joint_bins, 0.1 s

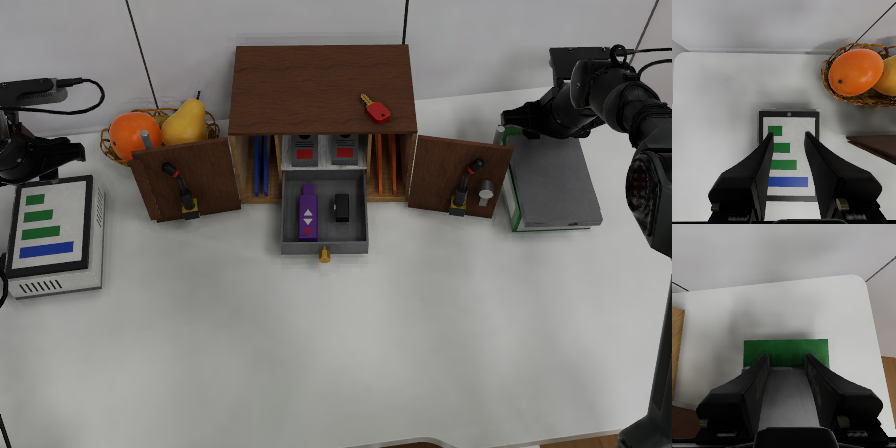R joints -10 128 -97 2 34 -4, 542 -379 73, 46 -4 -88, -10 -99 -1, 45. L joints 9 124 -99 -2 46 7, 521 360 118, 39 2 -92, 2 -100 -1, 38. Camera -125 36 869, 56 -8 -83, -14 -99 0

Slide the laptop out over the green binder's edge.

128 127 128 128 129 127 115 128 128 129 128 128 128 95
